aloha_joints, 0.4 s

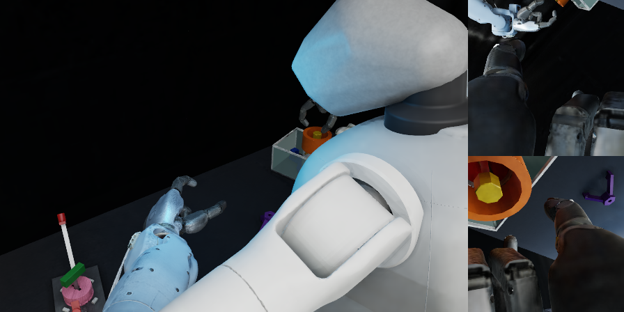R joints 84 -78 6 91 -104 23 17, 462 -358 185, -2 19 -98, -100 -4 1, 46, tips -58 -65 200, -55 -121 201, -27 -76 98, -7 -80 92, 11 -87 83. L joints 30 -80 36 121 -67 -19 13, 365 129 232, 9 -91 -40, 100 8 4, 75, tips -59 54 199, -60 143 200, -22 76 100, -3 78 94, 16 85 83. Camera -194 547 797, 63 -56 -55, -66 -75 0
[0.520, -1.404, 0.622, 2.117, -1.167, -0.335, 0.227, 0.78, -0.059, 0.054, 0.199, -0.060, 0.143, 0.200, -0.022, 0.076, 0.100, -0.003, 0.078, 0.094, 0.016, 0.085, 0.083, 1.474, -1.362, 0.100, 1.588, -1.812, 0.395, 0.295, 0.49, -0.058, -0.065, 0.200, -0.055, -0.121, 0.201, -0.027, -0.076, 0.098, -0.007, -0.080, 0.092, 0.011, -0.087, 0.083]

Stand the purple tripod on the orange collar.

[0.520, -1.404, 0.622, 2.117, -1.167, -0.335, 0.227, 0.79, -0.059, 0.055, 0.199, -0.059, 0.143, 0.200, -0.022, 0.076, 0.100, -0.003, 0.078, 0.094, 0.016, 0.085, 0.083, 1.338, -1.012, 0.005, 1.691, -1.934, 0.243, 0.315, 0.47, -0.058, -0.065, 0.200, -0.055, -0.121, 0.201, -0.027, -0.076, 0.098, -0.007, -0.080, 0.092, 0.011, -0.087, 0.083]
